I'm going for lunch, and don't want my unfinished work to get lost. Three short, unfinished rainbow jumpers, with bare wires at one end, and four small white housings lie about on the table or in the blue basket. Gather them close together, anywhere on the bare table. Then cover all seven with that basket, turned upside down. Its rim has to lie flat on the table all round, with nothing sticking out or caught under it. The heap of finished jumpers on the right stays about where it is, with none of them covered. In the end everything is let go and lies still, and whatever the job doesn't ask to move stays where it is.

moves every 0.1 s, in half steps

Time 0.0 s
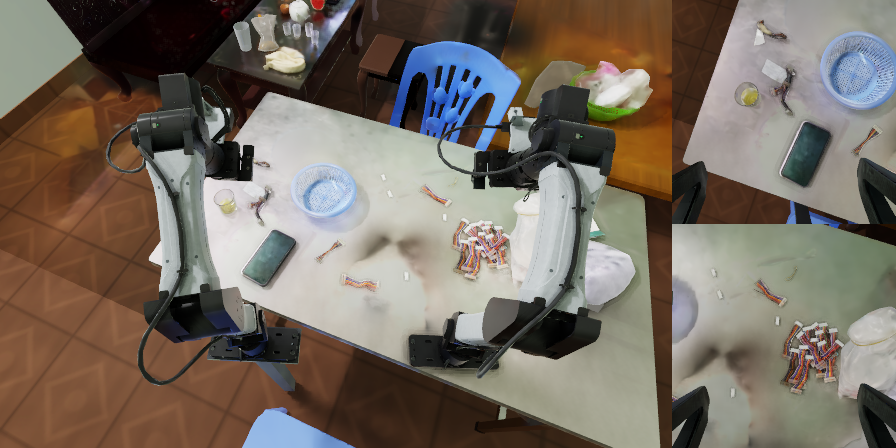C560 R579648360502589546600501494098 L445645365499587549600502497098

R485528491493500501493
R471556483487500500493
R450592471480500501486
R441604465479504499489
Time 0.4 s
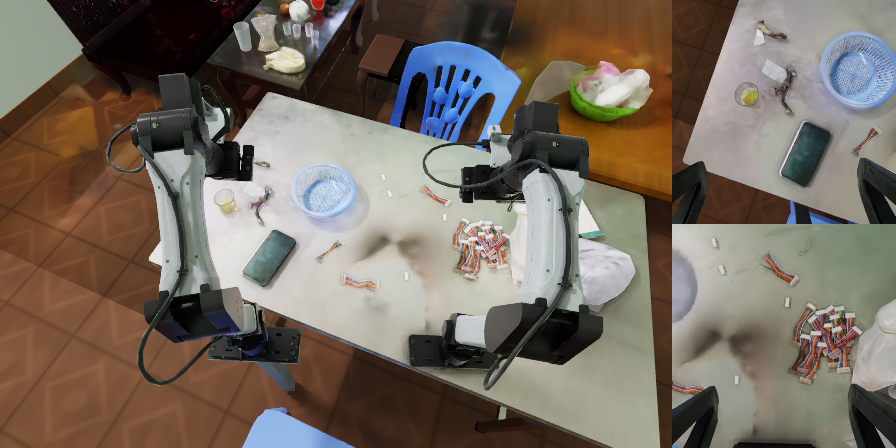C560 R573661357499593535600502498084 L445645365499587549600502497098

R437614461476508499485
R440618461476510499489
R440620461476512499484
R440620461477512498489
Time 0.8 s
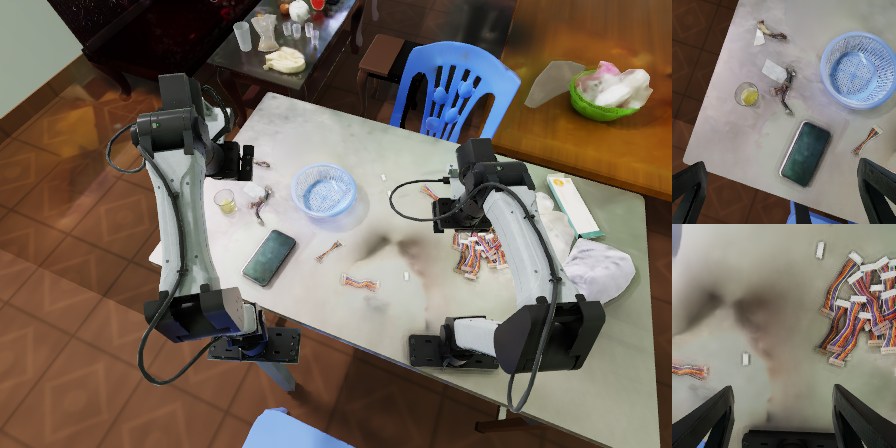C560 R561683349499598518600501500063 L445645365499587549600502497098

R437620461476512499484
R437622461476514499489
R441626465472514500483
R445626464469514500488
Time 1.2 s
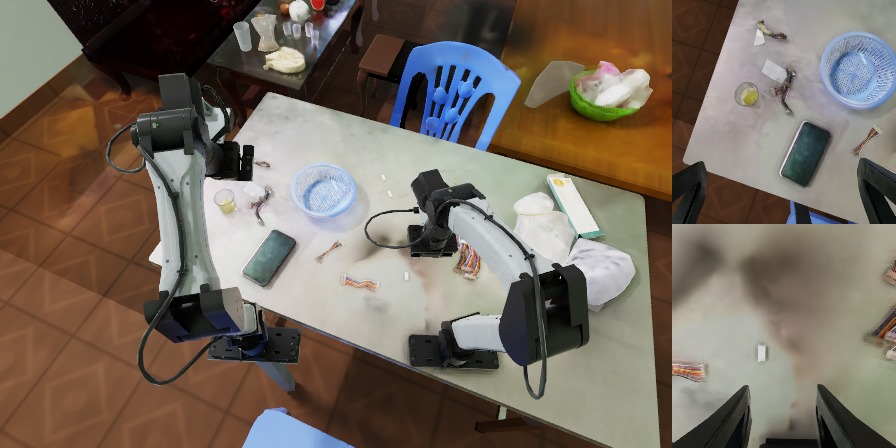C560 R550704343501600503600499499041 L445645365499587549600502497098

R457608473479512499494
R468592480490510500500
R483562488497508503500
R491542492497508503500
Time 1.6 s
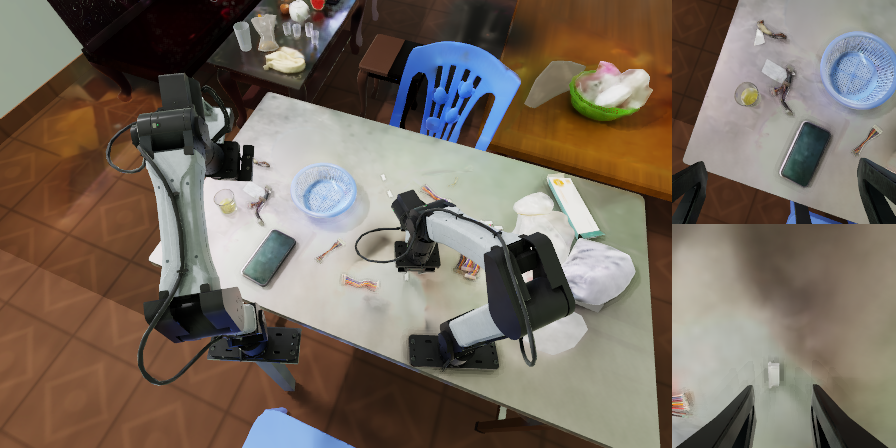C560 R546718340502600496600498496038 L445645365499587549600502497098

R493526495
R493522498
R494520499
R494522499
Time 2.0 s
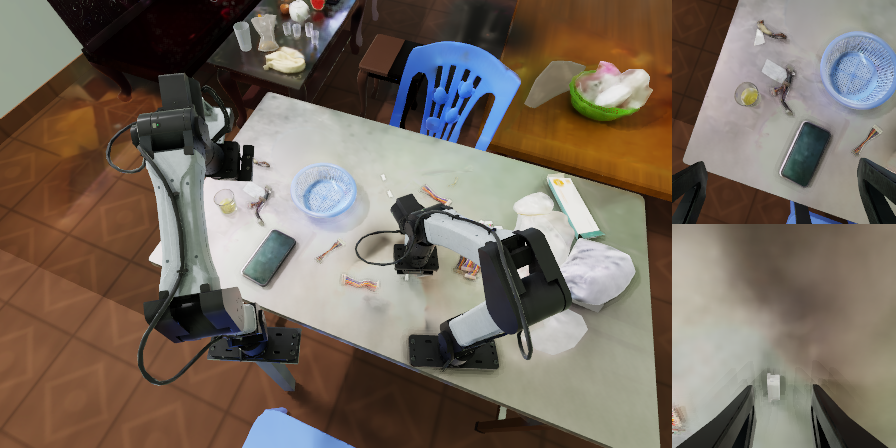C560 R546722340501600496600498494038 L445645365499587549600502497098

R494520499
R495518497
R496516498
R494516499
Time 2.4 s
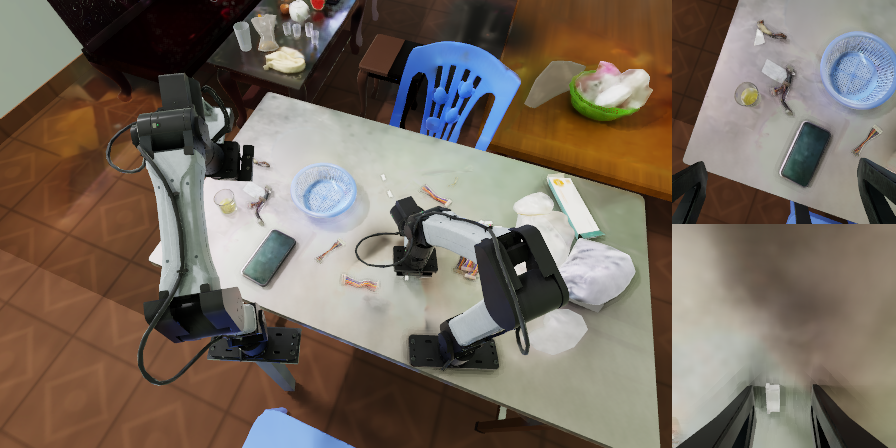C560 R546724339501600496600498494038 L445645365499587549600502497098

R494512499
R496512498
R496512498
R496512498
R496512498
R496512498
R496512498
R496512498
R496512498
R496512498
R496512498
R496512498
R496512498
R495508497
R496504498
R496504498500500500462
R496504498500500500462
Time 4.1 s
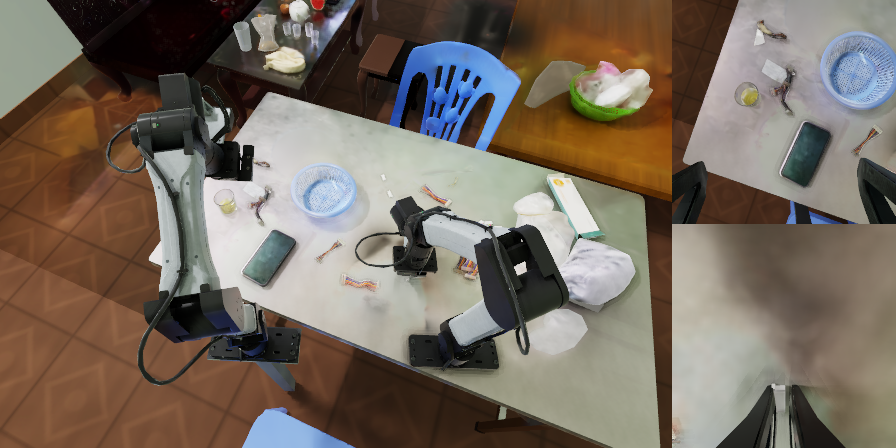C560 R545724339501600496600499494010 L445645365499587549600502497098

R496504498500500500488
R496504498501502502494
R496504498501502502494
R496504498501500502494
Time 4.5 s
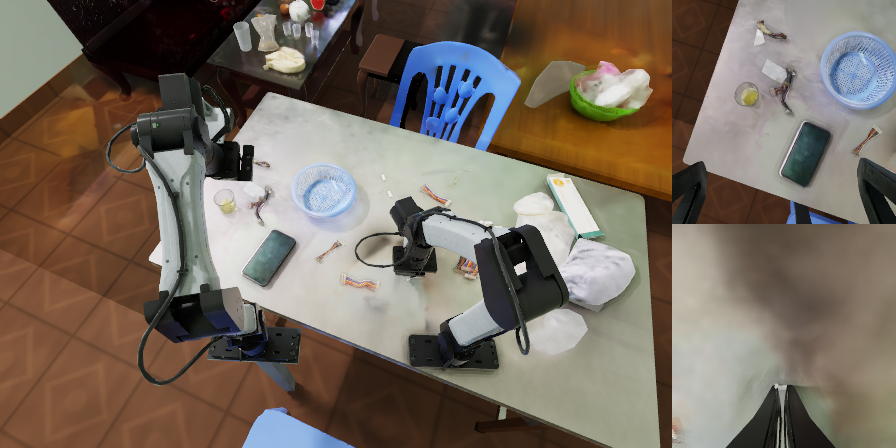C560 R545724339501600496600499494006 L445645365499587549600502497098

R498468501500496500494
R498430504500494500494
R501420561508488504494
R499424632523484507494
